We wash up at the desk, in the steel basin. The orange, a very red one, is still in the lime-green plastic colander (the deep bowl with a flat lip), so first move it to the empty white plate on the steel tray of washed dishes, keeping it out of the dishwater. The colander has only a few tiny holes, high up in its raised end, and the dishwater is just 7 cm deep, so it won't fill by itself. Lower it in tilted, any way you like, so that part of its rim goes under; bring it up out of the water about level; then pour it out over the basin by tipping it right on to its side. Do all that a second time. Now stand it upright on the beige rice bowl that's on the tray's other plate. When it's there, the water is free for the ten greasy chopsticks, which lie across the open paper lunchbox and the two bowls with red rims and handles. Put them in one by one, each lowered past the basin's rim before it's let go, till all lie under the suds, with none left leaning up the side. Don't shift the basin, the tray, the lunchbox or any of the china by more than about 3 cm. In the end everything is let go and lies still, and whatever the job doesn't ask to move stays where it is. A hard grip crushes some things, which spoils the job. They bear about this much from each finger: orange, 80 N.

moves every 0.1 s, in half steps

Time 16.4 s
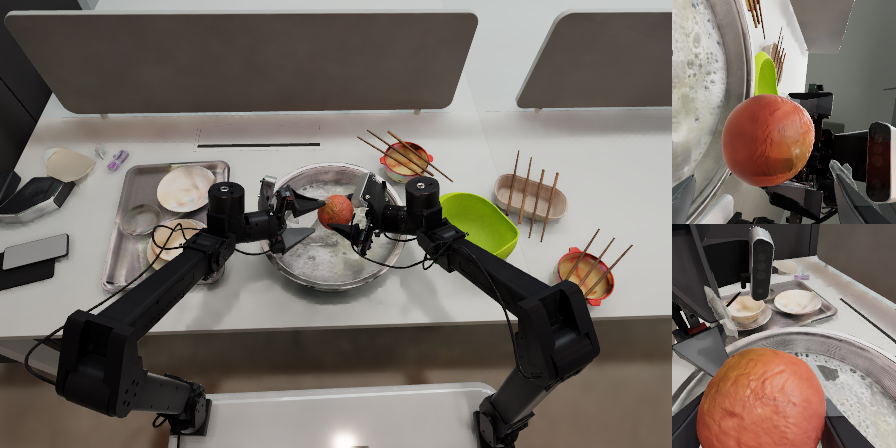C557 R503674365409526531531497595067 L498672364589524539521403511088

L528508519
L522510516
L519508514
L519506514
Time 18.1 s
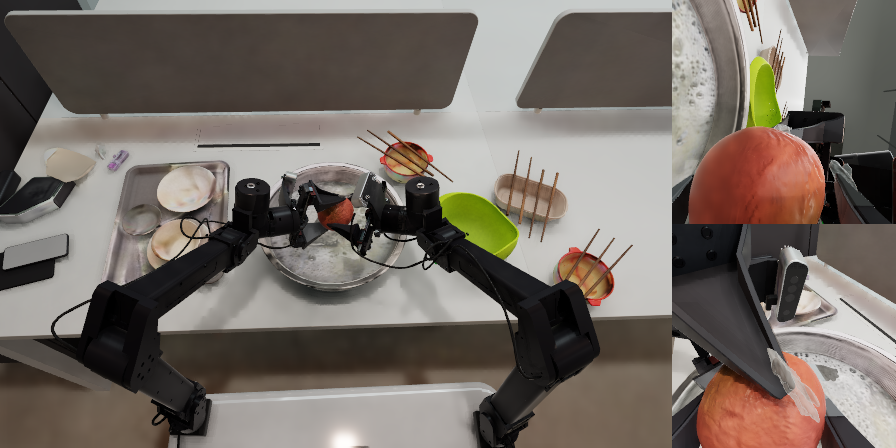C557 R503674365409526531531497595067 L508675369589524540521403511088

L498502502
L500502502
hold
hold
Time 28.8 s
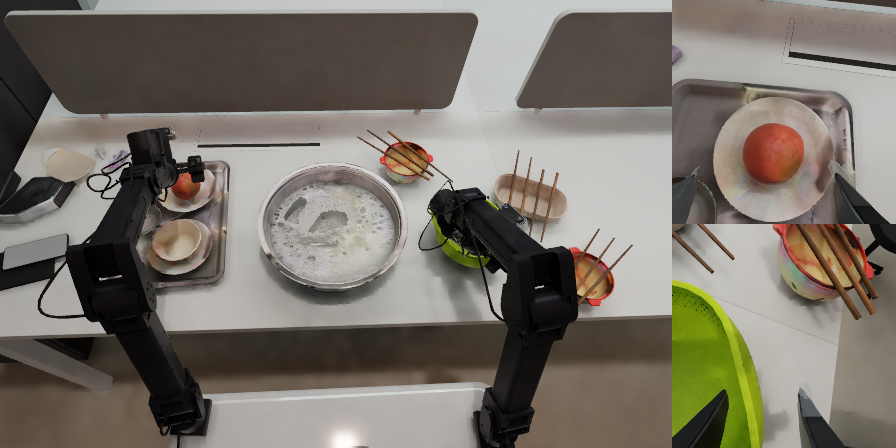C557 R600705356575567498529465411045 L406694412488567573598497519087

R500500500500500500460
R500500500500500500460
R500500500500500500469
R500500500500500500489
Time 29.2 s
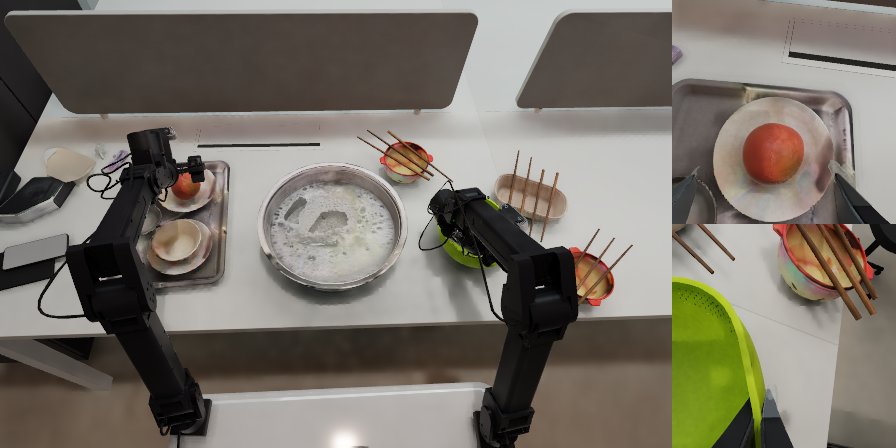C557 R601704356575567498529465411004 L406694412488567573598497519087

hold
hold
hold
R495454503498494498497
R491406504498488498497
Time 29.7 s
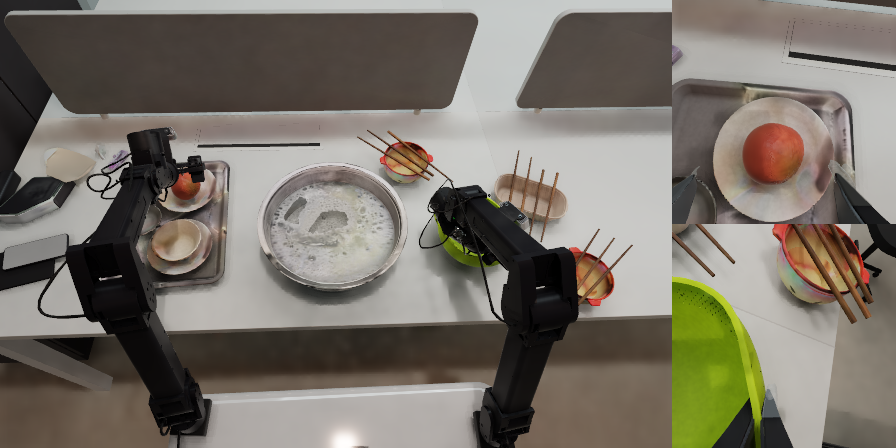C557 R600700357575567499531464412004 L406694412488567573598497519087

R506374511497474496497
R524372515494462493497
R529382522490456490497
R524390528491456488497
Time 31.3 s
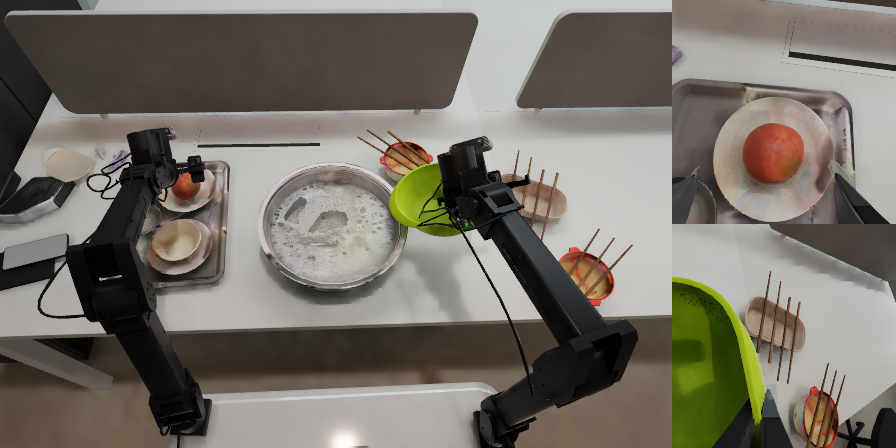C557 R582662376556553564576437486004 L406694412488567573598497519087

R425474542508456488497
R421474541508456488497
R418474538510456488497
R418474536510458488497
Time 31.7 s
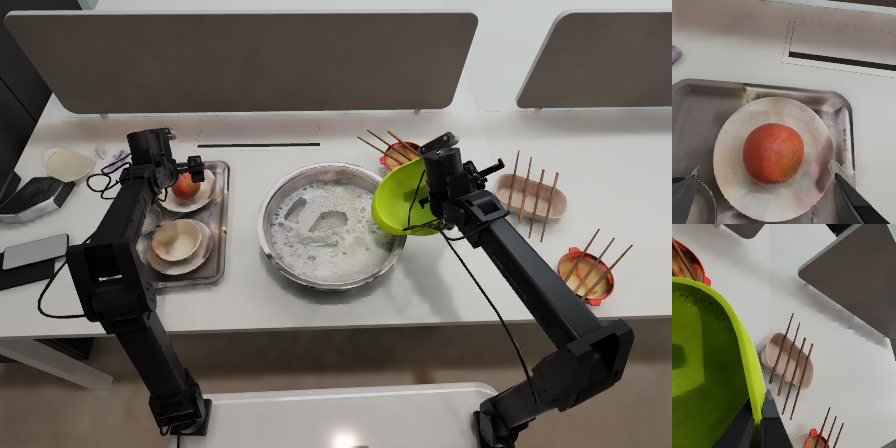C557 R569660382542547577571429505004 L406694412488567573598497519087

R415472532512458487497
R414472530512458489497
R414476526512458491497
R414476526512460491497
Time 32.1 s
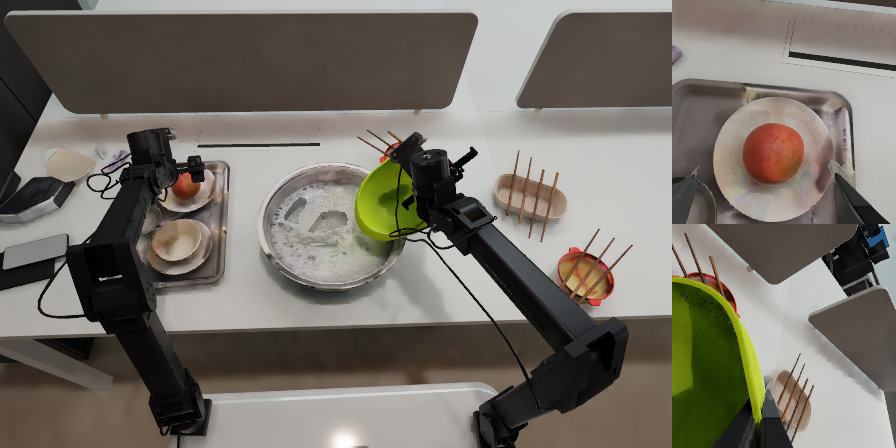C557 R557658385528542586563424517004 L406694412488567573598497519087

R409476523514460491497
R408476521514458491497
R410476519517458492497
R410476517517460494497
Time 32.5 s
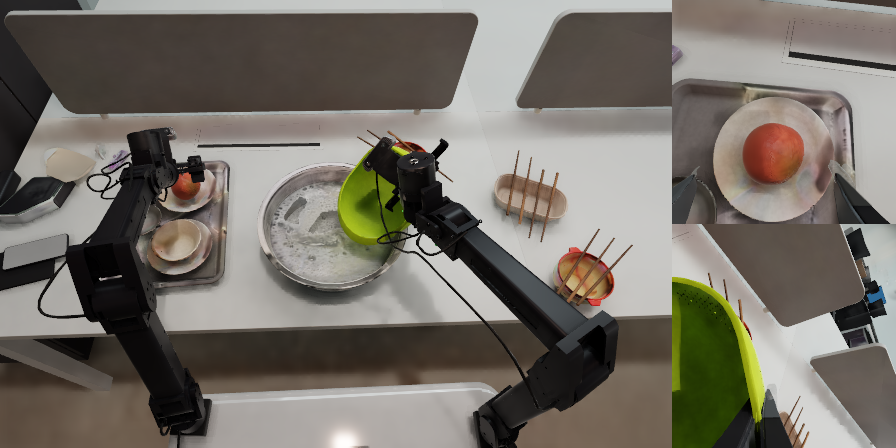C557 R541656388507535593549417527004 L406694412488567573598497519087

R439478511512472498497
R442478508512474499497
R444476508514476499497
R451478508513480501497
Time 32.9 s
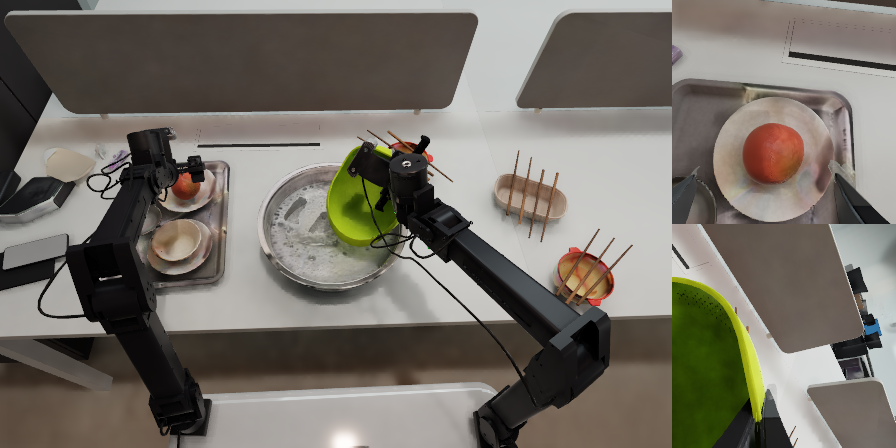C557 R534655389497532595543415530004 L406694412488567573598497519087

R454482506511480502497
R458482505511480502497
R460480504511482504497
R462480504511484504497
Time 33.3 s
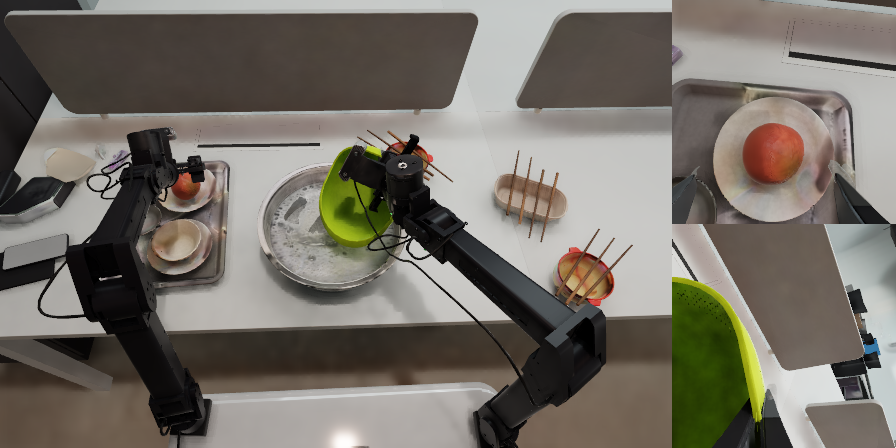C557 R528654389488529595538413532004 L406694412488567573598497519087

R466482503509486504497
R468482503509486504497
R472482502509488504497
R472482504509488504497
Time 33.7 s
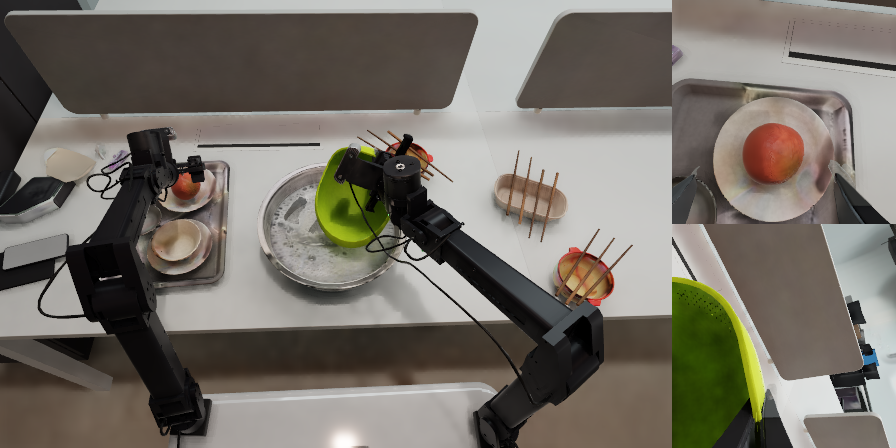C557 R525654389484528595535412532004 L406694412488567573598497519087

R472482502509488504497
R472482502507488505497
R478482503507490505497
R482482504507494505497
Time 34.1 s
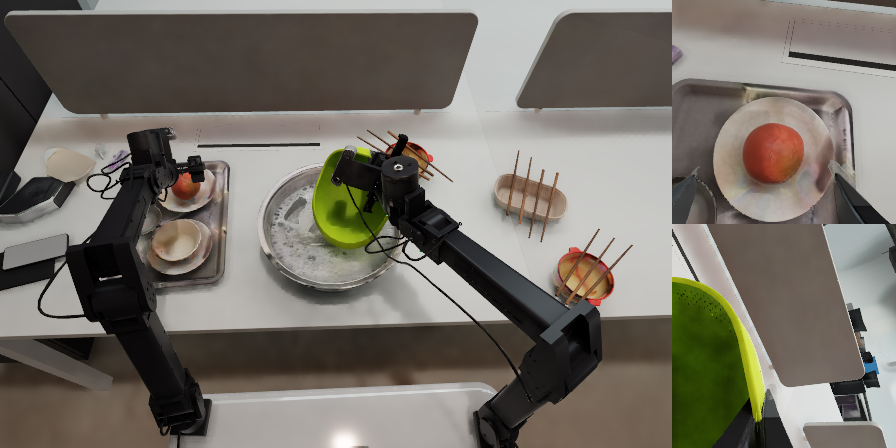C557 R523654389480528594533411533004 L406694412488567573598497519087

R486480503508496507497
R486478503508496507497
R486478503508496507497
R488478502508496507497
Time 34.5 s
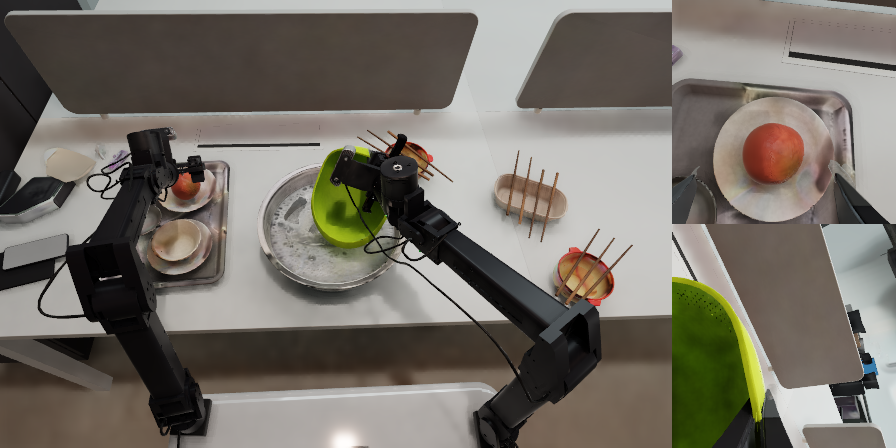C557 R522654389480526594533411532004 L406694412488567573598497519087

R490482502505496505497
R494488501
R496496501
hold
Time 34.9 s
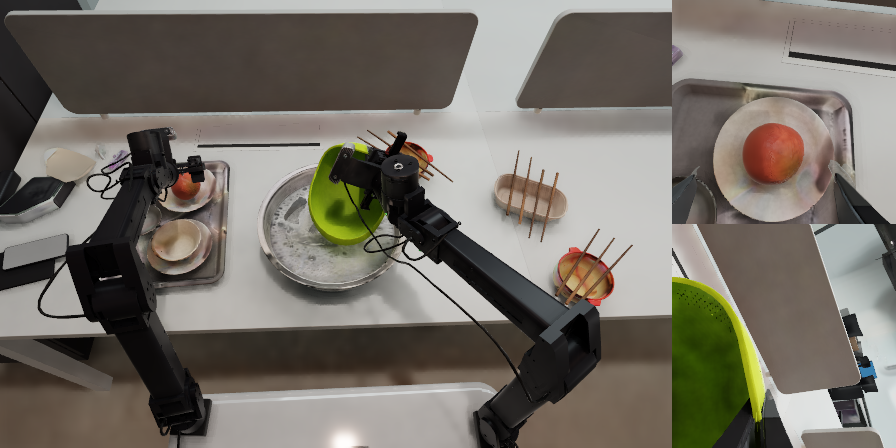C557 R521652389478524594534411531004 L406694412488567573598497519087

hold
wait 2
R486522493507500494497
R470546484512498489497
R461562478516498487497
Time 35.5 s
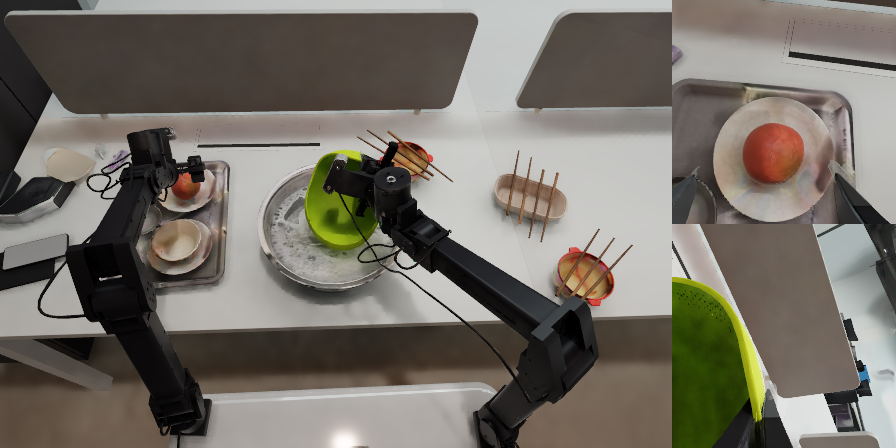C557 R517658387477521595531409528004 L406694412488567573598497519087

R463560477518498486497
R467550478522500487497
R466548476524500487497
R471546478520500490497
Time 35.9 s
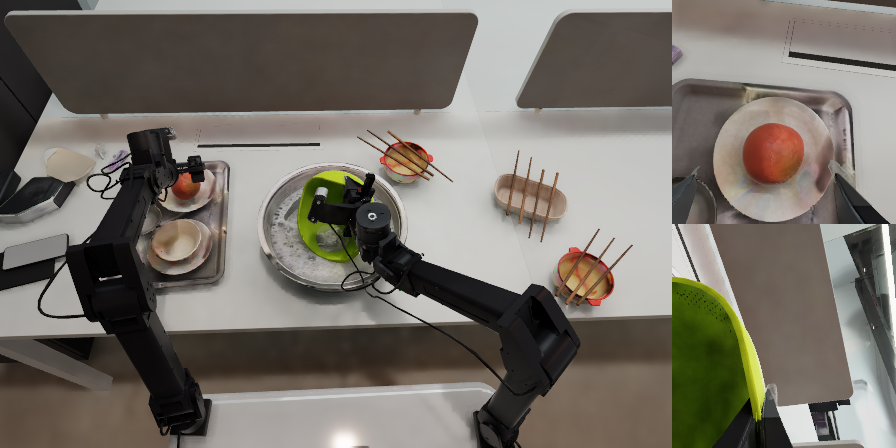C557 R509669383476512596522404517004 L406694412488567573598497519087

R476542481516500490497
R493528495505500497497
R504520507496502503497
R511514514489502506497
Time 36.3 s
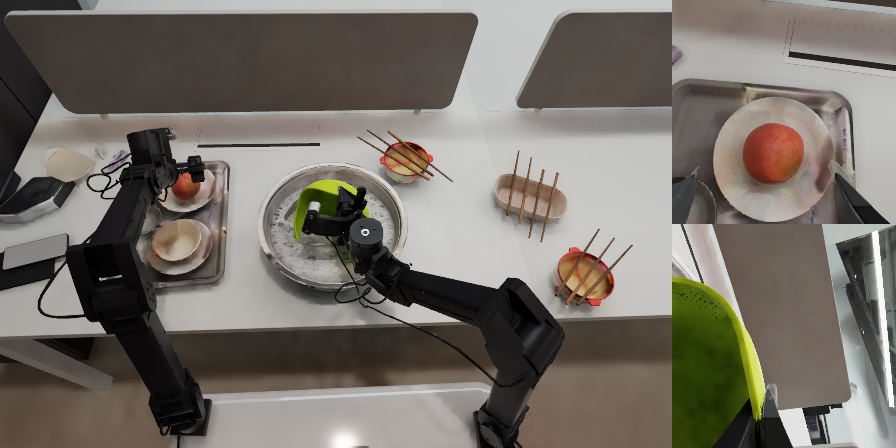C557 R507674382476509597521403515004 L406694412488567573598497519087

R512518516485500507497
R512522518482500510497
R513526522478500511497
R516528529469498517497
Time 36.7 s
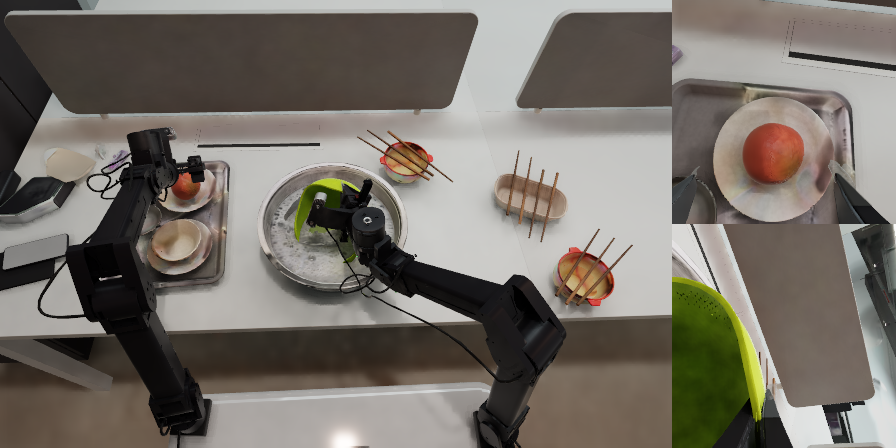C557 R509677386475518595528407525004 L406694412488567573598497519087

R520534535461498518497
R521540534457500521497
R521546530457500521497
R518550527455498522497
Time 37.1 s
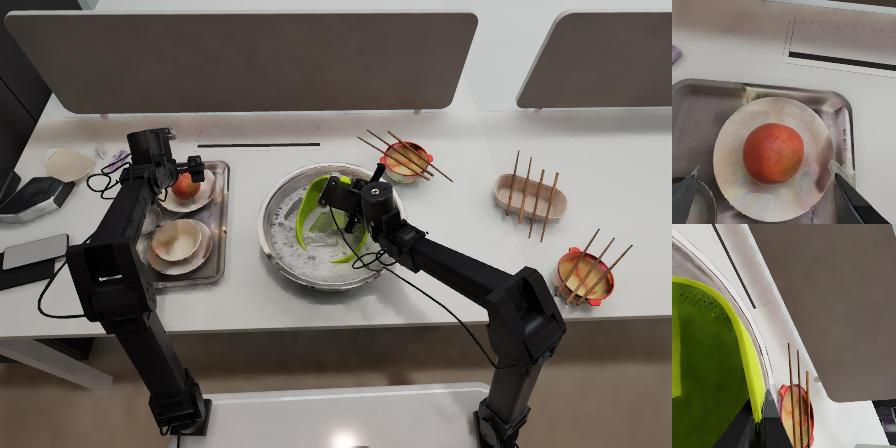C557 R514682393472537589540420546004 L406694412488567573598497519087

R515550523455498522497
R512550518455498522497
R513552516455498522497
R511554512455498522497
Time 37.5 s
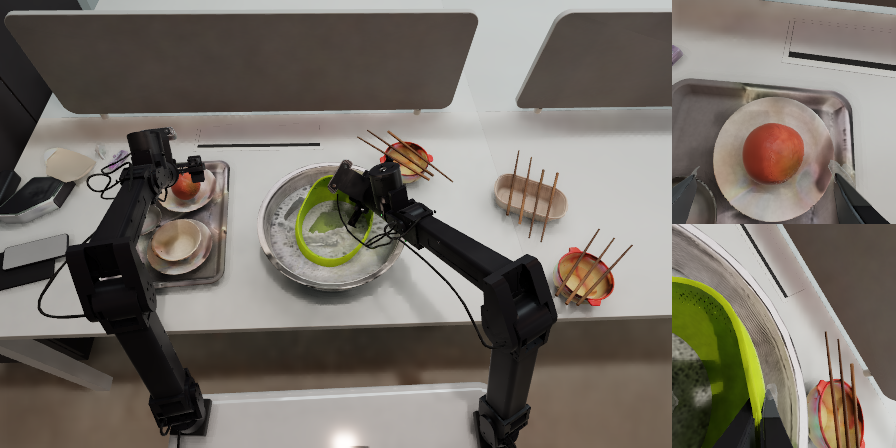C557 R516690398465553577549440564004 L406694412488567573598497519087

R508556507455498522497
R505526503457498521497
R504494499461498520497
R503438493474500514497
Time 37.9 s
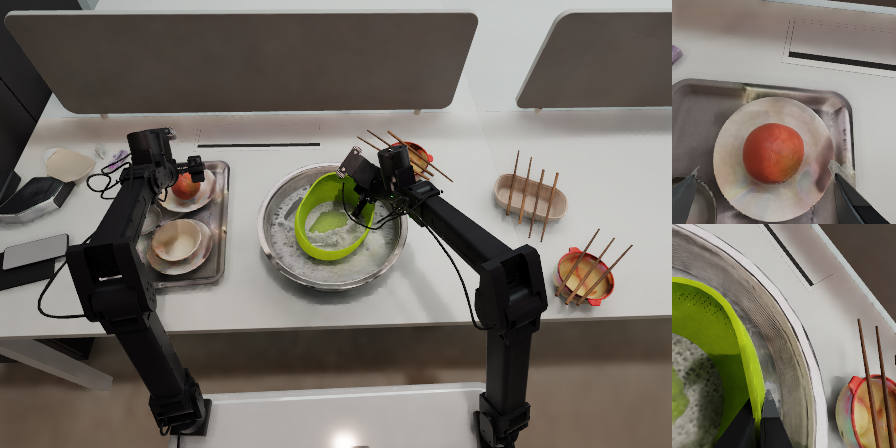C557 R517690401457564564555462574004 L406694412488567573598497519087

R501406487485500505497
R498394482499498496497
R497394478507498492497
R497420476519498484497
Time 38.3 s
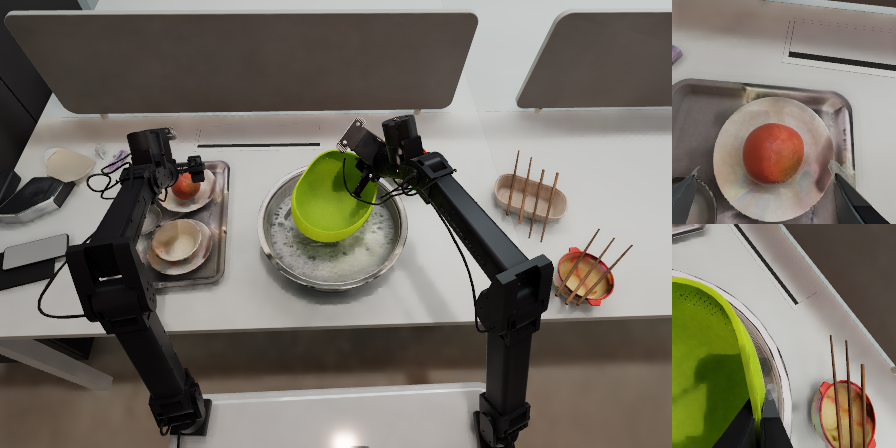C557 R517670400458562566555459573004 L406694412488567573598497519087

R497438478530498477497
R493456477536498476497
R492460479538498476497
R491456477540498477497
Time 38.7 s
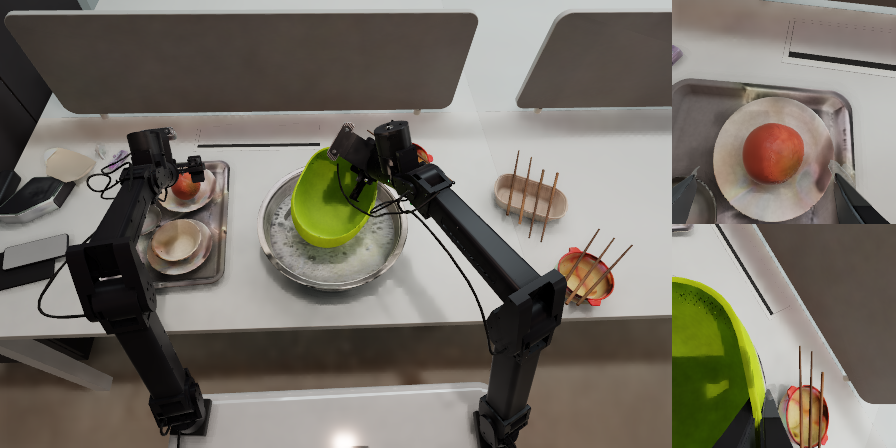C557 R515662396464552578546438563004 L406694412488567573598497519087

R491452475543498479497
R488454472543498479497
R488454470543500479497
R487456466543500479497
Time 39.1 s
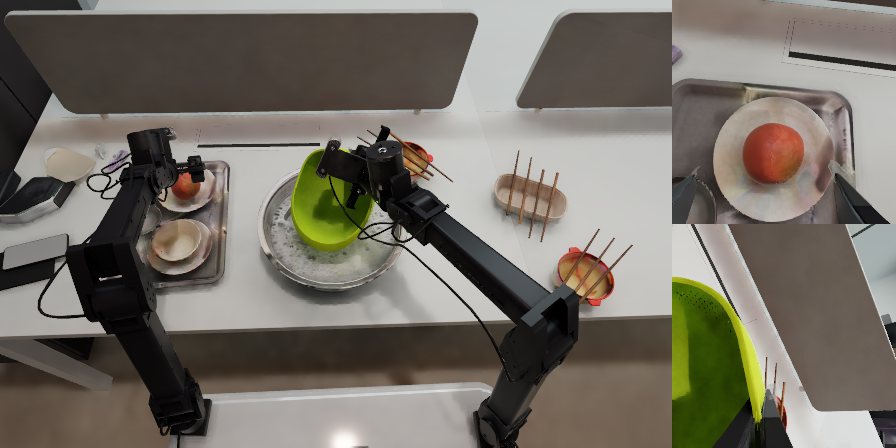C557 R511656391468535588535418546004 L406694412488567573598497519087

R486460464543500479497
R486460462545500478497
R486458460545500478497
R485454456545500480497
